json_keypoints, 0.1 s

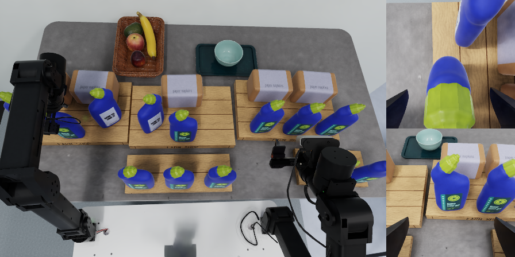R 198 -304 297, 79 -1 -61, -1 -100 0, 87. L 335 385 197, 3 40 -92, 100 -3 2, 83. Camera -7 8 932, 37 -7 -93, -4 -100 6
{"right": {"points": [103.5, -302.7, 370.4, 198.9, -250.2, 296.7, 197.6, -357.7, 296.8]}, "left": {"points": [330.6, 336.9, 307.1, 385.9, 383.7, 198.4, 283.2, 386.6, 196.1]}}

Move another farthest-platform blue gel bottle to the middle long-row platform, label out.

{"right": {"points": [103.5, -302.7, 370.5, 198.8, -250.1, 296.7, 197.7, -357.4, 296.8]}, "left": {"points": [332.0, 334.4, 319.1, 391.0, 384.2, 212.6, 283.4, 390.2, 210.4]}}
